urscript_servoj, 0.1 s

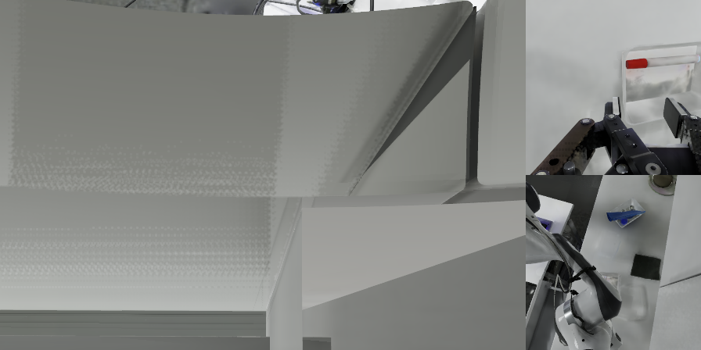R joints -17 37 -22 -72 26 92 -52, 305 601 117, -29 -4 -96, -94 -17 30, 48. Camera 251 711 1371, 2 -22 -97, -100 -7 0
servoj([-0.3023, 0.6400, -0.3803, -1.2518, 0.4612, 1.6142, -0.9000])
rq_move(115)

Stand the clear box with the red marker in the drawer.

servoj([-0.3274, 0.7229, -0.3659, -1.1308, 0.4554, 1.5660, -0.9296])
rq_move(116)
